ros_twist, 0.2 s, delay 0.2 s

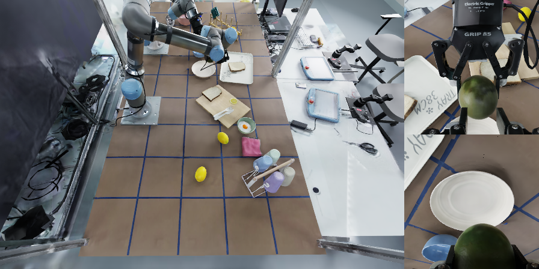R 483 -32 187, -34 47 -82, -81 -58 0, 62. L 445 21 254, 41 -58 -70, -82 -58 0, 36. Camera 423 -1126 1010, 1 49 -87, 100 0 1

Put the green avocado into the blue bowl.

right_twist: {linear: {x: -0.002, y: 0.000, z: -0.001}, angular: {x: 0.00, y: 0.00, z: 0.00}}
right_gripper: {position: 0.021}
left_twist: {linear: {x: 0.021, y: -0.028, z: -0.035}, angular: {x: 0.00, y: 0.00, z: 0.00}}
left_gripper: {position: 0.084}
